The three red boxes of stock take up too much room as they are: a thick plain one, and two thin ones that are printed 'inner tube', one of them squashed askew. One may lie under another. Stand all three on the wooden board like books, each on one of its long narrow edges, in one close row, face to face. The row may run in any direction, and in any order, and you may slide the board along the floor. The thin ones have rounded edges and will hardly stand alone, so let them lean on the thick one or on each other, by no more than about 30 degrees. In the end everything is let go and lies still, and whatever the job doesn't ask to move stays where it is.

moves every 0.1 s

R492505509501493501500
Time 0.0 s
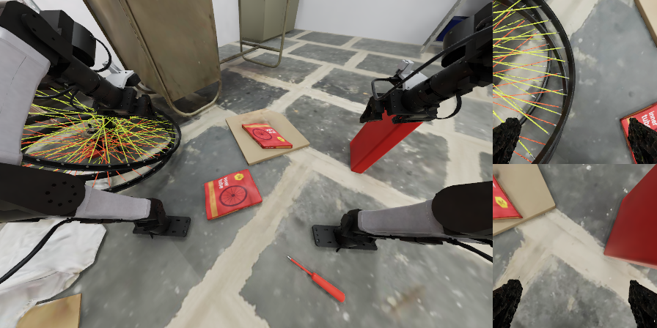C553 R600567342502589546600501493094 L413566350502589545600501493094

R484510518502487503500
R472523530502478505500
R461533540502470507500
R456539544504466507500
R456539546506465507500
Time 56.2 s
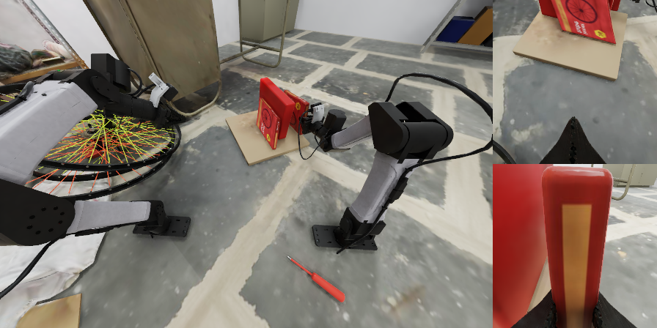C553 R569607407466515593593494535021 L445574356561564548562500422000

R482473498524500497490 L502498501
R479481496523500496490 L502498501
R484491497520499497490 L502498501
R489498498517499498490
R494506497511499499490
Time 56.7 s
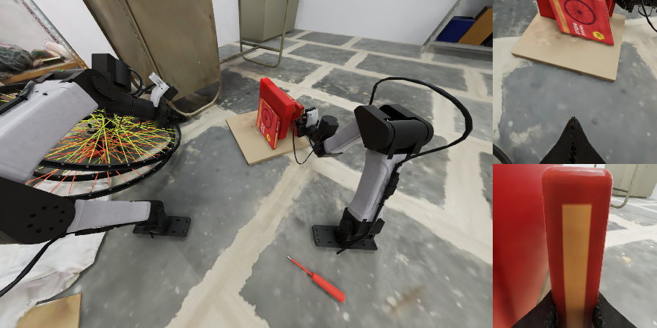C553 R564611407466510593593489535021 L445574356562563547561499421000

R495516496506500499490
R495513495505500499490
R495510496504500499490
R495509495503500499490
R495509495503500499490
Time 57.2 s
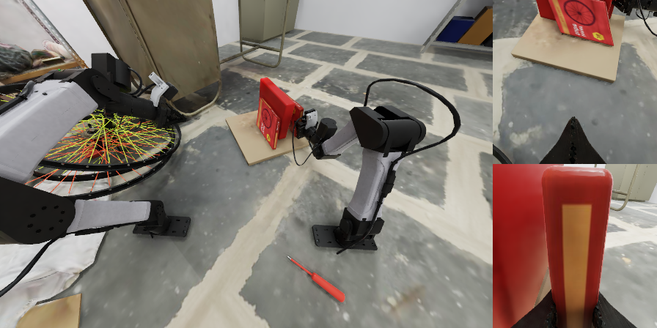C553 R564612407465508594593489535021 L445574356562563547561499421000

R495509495503500499490
R495509495503500499490
R495509495503500499490
R495509495503500499490
R496507496
R496506497
R497505498
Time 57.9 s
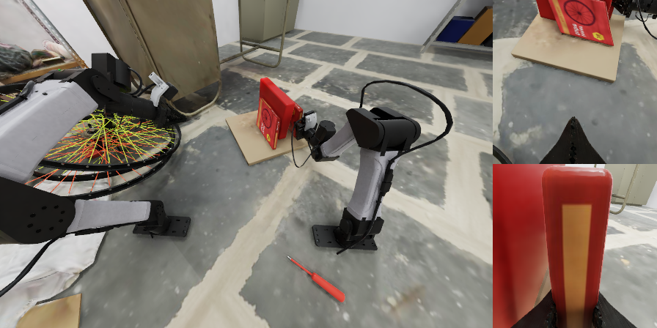C553 R564613406466505594593486534021 L445574356562563547561499421000

R497505498
R497505499
R497505498
R497505498
R497505498
R497505498
R497505499
R497505499
R498505499
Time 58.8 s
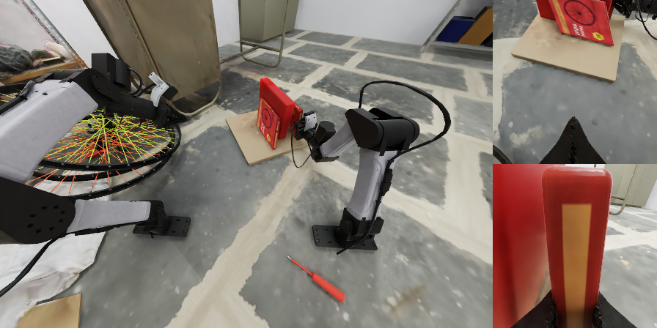C553 R563613406466504594593486534021 L445573356562563547561499421000

R498505499
R498505499
R498505499
R498505499
R498505499
R496506499500499496490
R495507498501499493490
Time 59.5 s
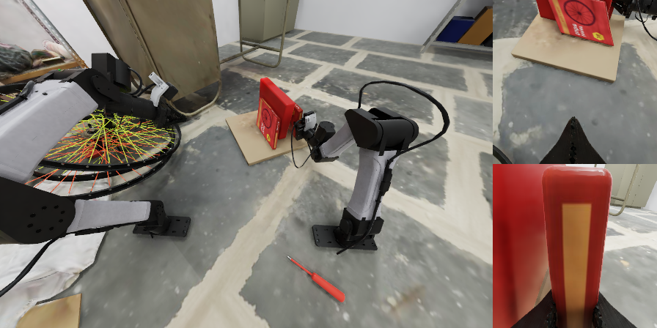C553 R563613406466503594593485534021 L445573356562563547561499421000

R493510498501500491490
R493511498500500491490
R495510499499500494516
R498509499498500497516
R501507498497500499514
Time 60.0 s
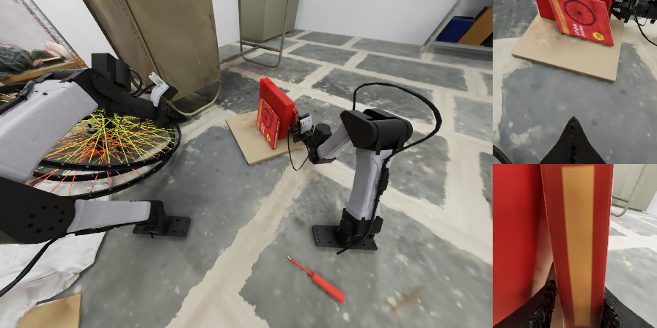C553 R560617405465506594591478535036 L445573356562563547561499421000

R505494499
R507484494504501499500
R509482488505500500500
R512477478506500500500
R513469471509499500500
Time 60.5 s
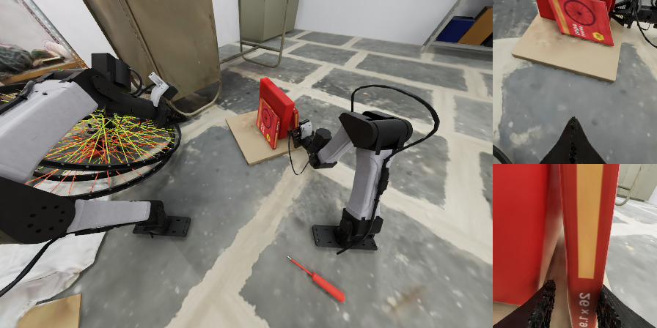C553 R562623398467513593591479535037 L445573356562563547561499421000

R515465462509498500500
R518462457510498500500
R521452456511499501500
R521443457512499501500
R518432466513499500500
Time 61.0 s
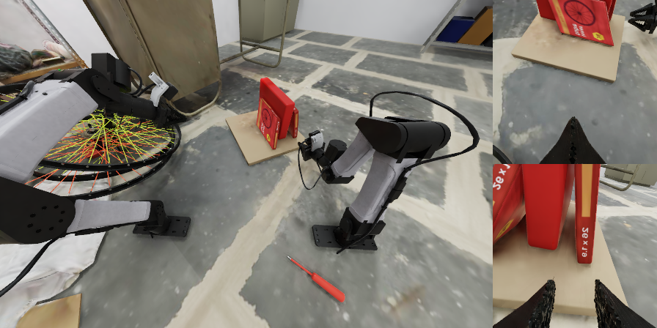C553 R569622378467519592591482536037 L445573356562563547561499421000

R515430473512499500500
R511434484512499499500
R509445489511500499500
R506466494507500499500
R505480497504500499500
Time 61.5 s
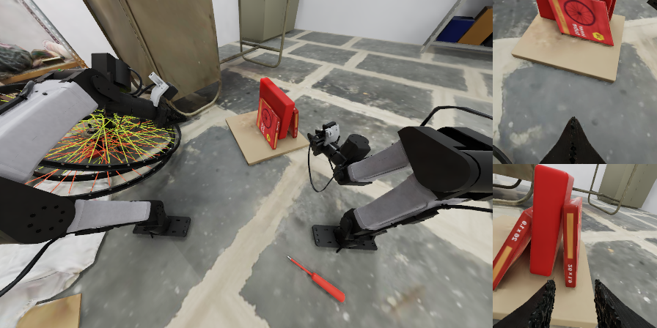C553 R571604372466508594591479535037 L445573356562563547561499421000

R505485499504500499500
R505483499505500499500
R505480500506500499500
R505480500506500499500
R505479500507500499500
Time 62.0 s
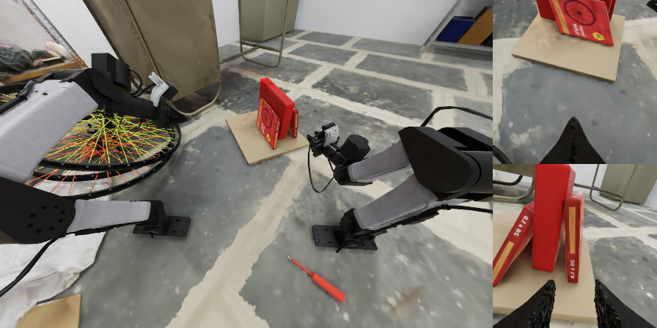C553 R571605371466510593591480535037 L445573356562563547561499421000

R505478500507500499500
R505478500507501499500
R505478500507501499500
R505478500507501499500
R505477501507501499500
R505478501507501499500
R505477501507501499500
R505477501507501499500
R505477501508501499500
R505476501508501499500
R505476501508501499500
R505476501508501499500
R505476501508501499500
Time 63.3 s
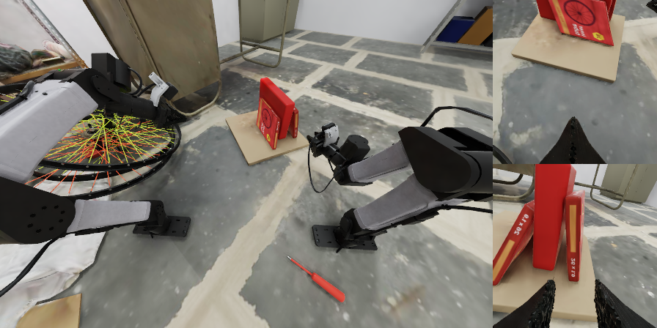C553 R571606371466511593591480536037 L445573356562563547561499421000

R505476501508501499500
R505478501507501499500
R504483501506500499500
R502490501504500499500
R500493501
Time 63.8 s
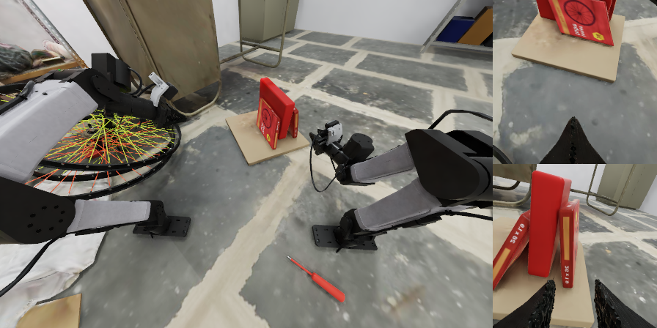C553 R573602371467507594592479534037 L445573356562563547561499421000

R499493501503499499500
R499493501
R500493501
R500493501
R500493501
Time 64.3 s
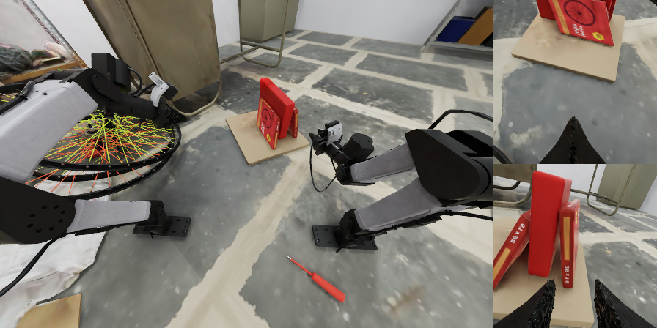C553 R573602371467507594592478534037 L445573356562563547561499421000

R500493502
R499493502
R500493502
R500493502
R500493502
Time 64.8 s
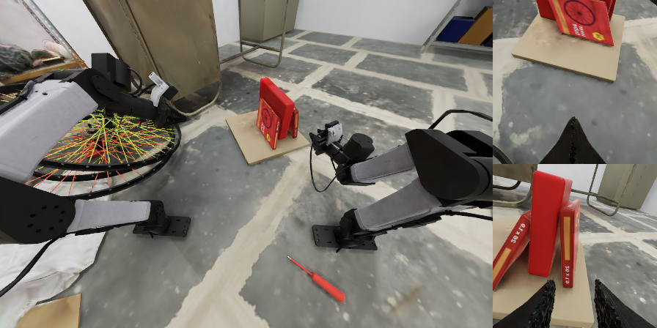C553 R573602371467507594591478534037 L445573356562563547561499421000

R500493502
R500493502
done
